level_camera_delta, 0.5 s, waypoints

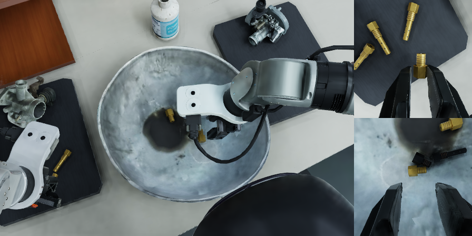R 59 636 235, -34 94 -2, -2 2 100, 33. L -208 624 135, 7 97 22, 96 0 -29, 14. Camera 690, 0 93 37, 100 0 0

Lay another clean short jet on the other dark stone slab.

R489536502500494499501 L492524500498494500486
